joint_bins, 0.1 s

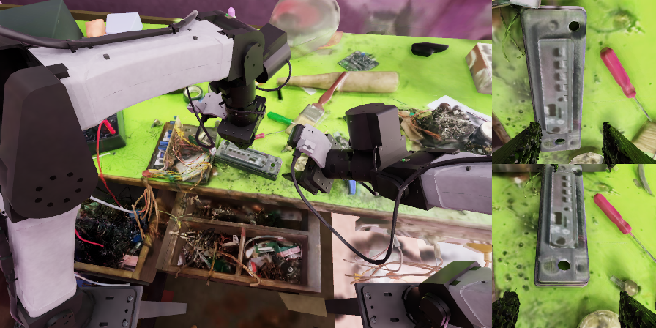R joints 26 81 29 8 -24 -34, 277 -100 67, 41 65 -64, 90 -40 17, 68. L joints -43 124 108 -66 -1 -112, 329 3 89, 10 -7 -99, 92 -36 12, 43. Camera 3 8 536, 50 -1 -87, -1 -100 0

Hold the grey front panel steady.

128 128 128 128 128 128 182 128 128 128 128 128 128 115
